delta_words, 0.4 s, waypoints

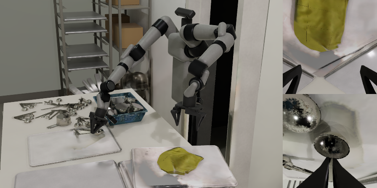R -257 801 1615, -39 89 -23, 54 2 -84, 5. L 194 612 1289, -4 100 -7, 85 0 -53, 89. Camera 840, 0 34 94, 100 0 0

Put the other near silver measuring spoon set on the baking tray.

R right 8 down 6 near 1 tipright 2 close 5 L right 1 down 1 tipaway 0 open 1
